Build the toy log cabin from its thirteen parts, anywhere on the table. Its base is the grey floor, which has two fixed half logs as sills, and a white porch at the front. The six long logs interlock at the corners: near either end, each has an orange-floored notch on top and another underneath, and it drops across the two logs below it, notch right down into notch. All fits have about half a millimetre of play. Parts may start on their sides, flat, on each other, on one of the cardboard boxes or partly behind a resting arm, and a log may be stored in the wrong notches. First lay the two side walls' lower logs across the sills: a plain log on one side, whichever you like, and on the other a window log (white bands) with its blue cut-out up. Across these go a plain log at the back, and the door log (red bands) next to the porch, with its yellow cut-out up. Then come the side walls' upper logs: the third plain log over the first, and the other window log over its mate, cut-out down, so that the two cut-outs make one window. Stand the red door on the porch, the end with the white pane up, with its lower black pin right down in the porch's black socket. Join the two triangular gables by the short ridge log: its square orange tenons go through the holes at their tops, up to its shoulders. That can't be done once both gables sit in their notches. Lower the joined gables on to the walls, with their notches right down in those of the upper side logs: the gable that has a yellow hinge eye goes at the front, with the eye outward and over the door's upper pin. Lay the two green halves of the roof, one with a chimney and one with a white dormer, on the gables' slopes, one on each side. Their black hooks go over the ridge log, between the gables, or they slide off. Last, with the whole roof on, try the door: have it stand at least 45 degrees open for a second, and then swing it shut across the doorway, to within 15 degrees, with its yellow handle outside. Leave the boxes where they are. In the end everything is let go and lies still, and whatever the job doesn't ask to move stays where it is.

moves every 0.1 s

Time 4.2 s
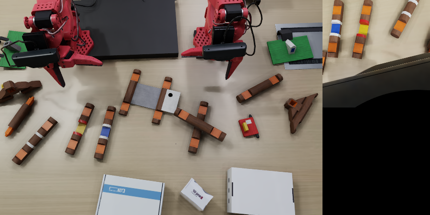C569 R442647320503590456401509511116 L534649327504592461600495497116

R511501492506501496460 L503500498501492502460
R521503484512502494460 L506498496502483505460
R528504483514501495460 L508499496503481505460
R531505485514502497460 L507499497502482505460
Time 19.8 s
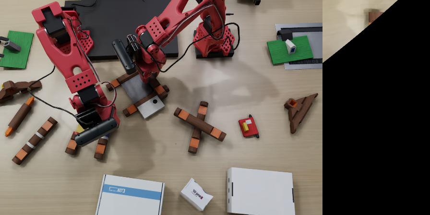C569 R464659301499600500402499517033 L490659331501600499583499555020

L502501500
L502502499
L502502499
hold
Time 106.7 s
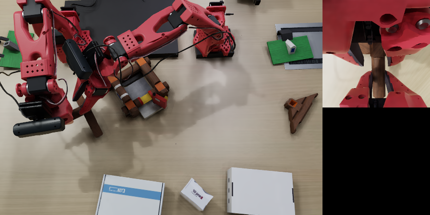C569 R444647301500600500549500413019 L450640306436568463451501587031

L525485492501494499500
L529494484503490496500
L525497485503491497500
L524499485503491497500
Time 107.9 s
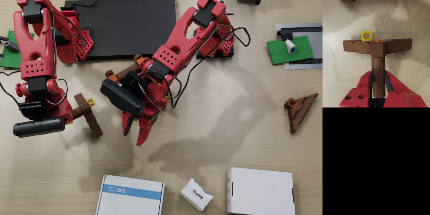C569 R444647301500600500549500413019 L482639285463579451419499559031

L531500486504488498500
L532501489505488498500
L533500490504487498500
L531499490503488499500
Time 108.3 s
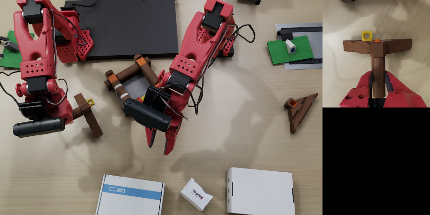C569 R444647301500600500549500413019 L496641280475583451410499544031

L532500493504488498500
L534502495505487498500
L532501495505488499500
L532501498505488499500
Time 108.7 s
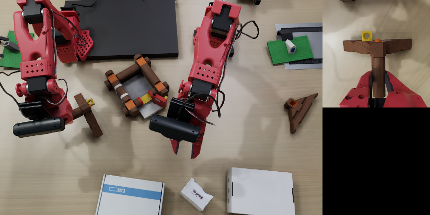C569 R444647301500600500549500413019 L510642278486588454404499527031

L534501498505487499500
L530500499504488499500
L530501501504489500500
L533504504506487499500
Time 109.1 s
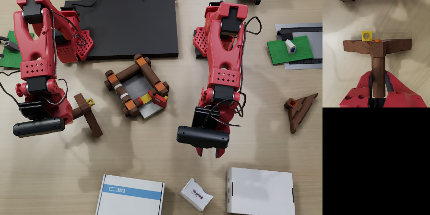C569 R444647301500600500549500413019 L523644278495591459400498510031

L530503504505488500500
L528502506505488500500
L533503508506487500500
L528502507505488500500
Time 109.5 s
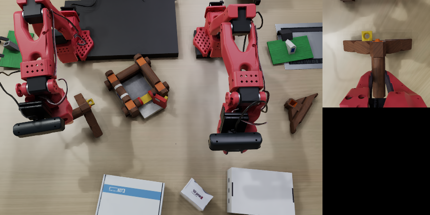C569 R444647301500600500549500413019 L536645280501594466400498491031

L527500508504488501500
L531500509504486501500
L527499508503489501500
L524501511504489501500
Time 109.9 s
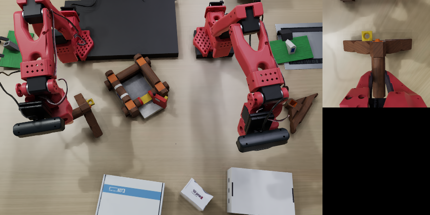C569 R444647301500600500549500413019 L548646284506596473403498474031

L528502514505487502500
L524502513505489501500
L520503515505489502500
L523504519506487502500
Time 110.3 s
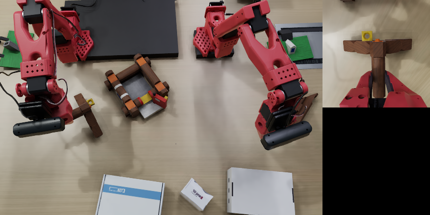C569 R444647301500600500549500413019 L558648291507598482409499457031

L521504518505489502500
L519503519505488503500
L522504524507485504500
L517504518505488503500
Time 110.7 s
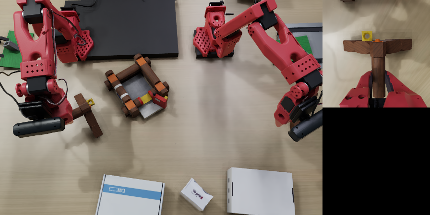C569 R444647301500600500549500413019 L567649299506599489419499441031

L513503517504490503500
L514502519504489503500
L515502520504489503500
L507502512503494502500
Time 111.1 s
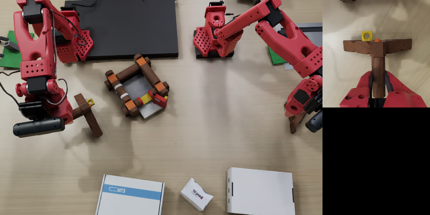C569 R444647301500600500549500413019 L573650305504600494428499430031

L505502510503495502500
L505502511503494502500
L505502511502494502500
L503501509502495502500
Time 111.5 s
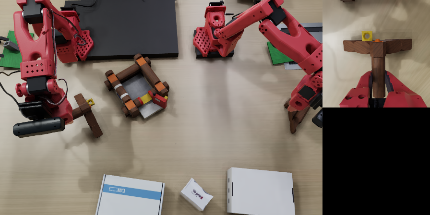C569 R444647301500600500549500413019 L576650309502600497434500425031

L503501508502496502500
L503501507502496502500
L503501507501497502500
L504501507501497501500
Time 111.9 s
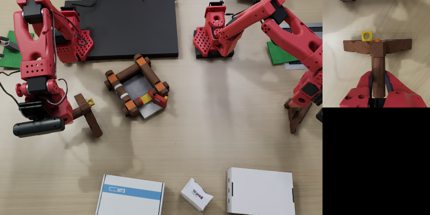C569 R444647301500600500549500413019 L577651312500600499438500422031

L503500505501497501500
L501499502
hold
hold
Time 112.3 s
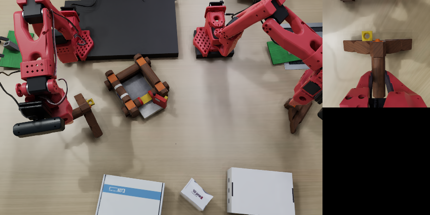C569 R444647301500600500549500413019 L577651313499600501439500421031

hold
L500507500500501500505
L501513500499501499505
L502514500
L501510500
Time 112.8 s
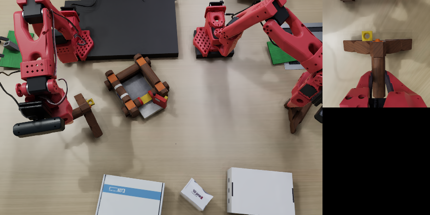C569 R444647301500600500549500413019 L577655313499600501439500420035

L500508499
L500508499
L500508500
L501508500
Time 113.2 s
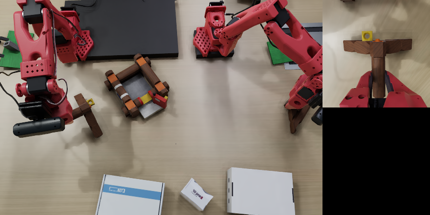C569 R444647301500600500549500413019 L577658313499600500440500420035

L500508500
L500506499
L500503500
hold
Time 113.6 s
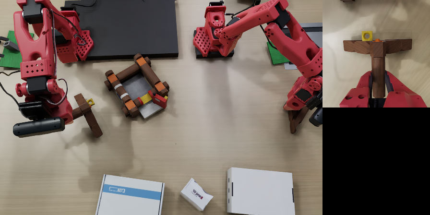C569 R444647301500600500549500413019 L577660313499600501440500420035

hold
hold
hold
hold
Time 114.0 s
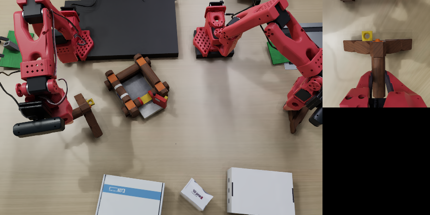C569 R444647301500600500549500413019 L577660313499600501440500420035

hold
L503498500499501499476
L504497501499501499476
L503497501499501499483
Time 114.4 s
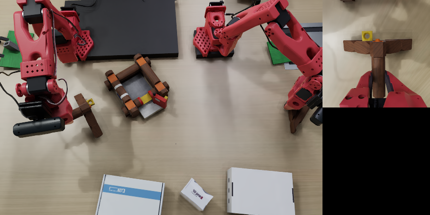C569 R444647301500600500549500413019 L578660314500600500439500421021

L502498500499500499491
L501499500499500499491
L501498499499500499491
L501499499
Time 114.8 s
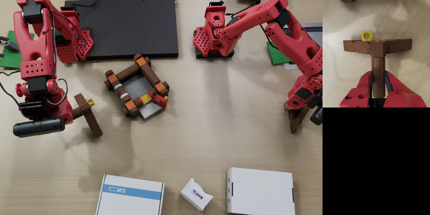C569 R444647301500600500549500413019 L578660314500600500439500421021

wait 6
R498486499499500500490 L500488498500501500490
R495471497498499500490 L499476496499502499490
R496478496497479500490 L497468491497505497490
R499492496497459500490 L495465486496508495490
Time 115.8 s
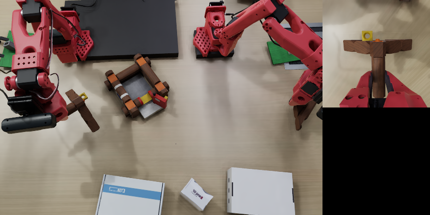C569 R443641301500600500566500425019 L577651313501600499437500423021

R500499500499467500490 L493475488497507497490
R500499500499470500490 L493475487495508496490
R500498500499464500490 L489472485495510495490
R501499500499466500490 L489470482493510494490
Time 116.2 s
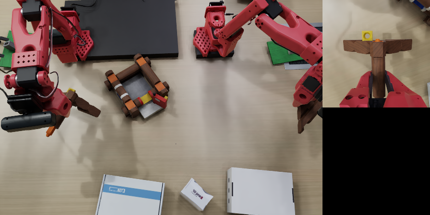C569 R442640301500600500594500466019 L574641307507599492428499430021

R501499500499481500490 L493483490497506497490
R501499500499471500490 L497493496501526497490
R501499499499452500490 L499497499504548494490
R501499499499446501490 L498498499505554494490
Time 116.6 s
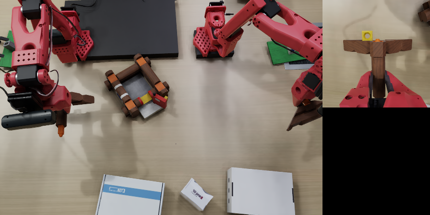C569 R442641301500600501598500520019 L574637305510599488404506473021

R500498499499446501490 L498499499505553494490
R500499499499446501490 L498501501506553495490
R501499499499446501490 L498500501506553494490
R501499500499446501490 L498500500505553494490
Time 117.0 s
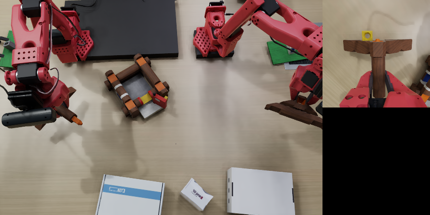C569 R442641301500600501551500586019 L573637306509599490416513552021

R501498499499446501490 L499500500505553494490
R500499499499446501490 L500499500505552494490
R499499499499447501490 L500499500505552494490
R496500495500463500490 L500500500505553494490
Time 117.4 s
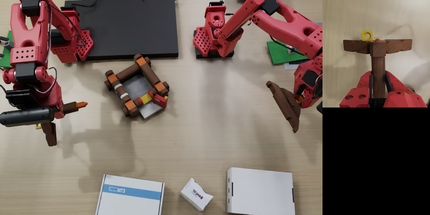C569 R442641301499600501476499597019 L572637306509599490482512598021

R494501491501479500490 L500501501506552495490
R492501492501484500490 L499501501506553495490
R491500494500484500490 L500500500505553494490
R494499497500491500490 L497501496502531496490
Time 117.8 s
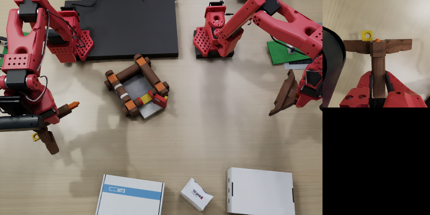C569 R439641298499600501454499589019 L573637306510599489553504584021

R498499499 L494502493499510498490
L493502493499505499490
L493501492499505499490
L493501493498504499490
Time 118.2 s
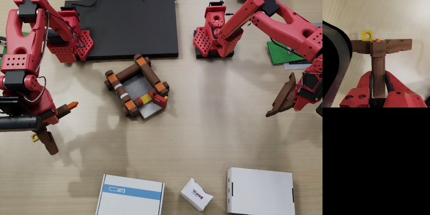C569 R439641298499600500453499588019 L571638304511598486559505580021

L492501493498505498490
L493501494499505499490
L495501496499503499490
L497500497
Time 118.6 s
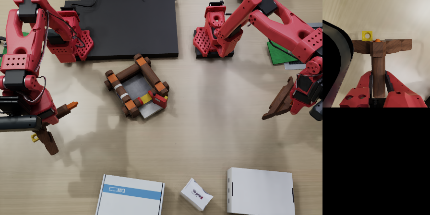C569 R439641298499600500453499588019 L570638302512598484562505578021

L497500499
L497500499
L497500499
L498500498
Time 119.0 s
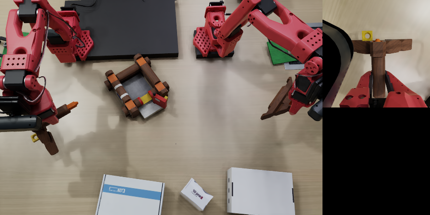C569 R439641298499600500453499588019 L569638302512598484563505577021

hold
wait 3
L490500490497507497490
L480500481493514495490
L474499479492517494490
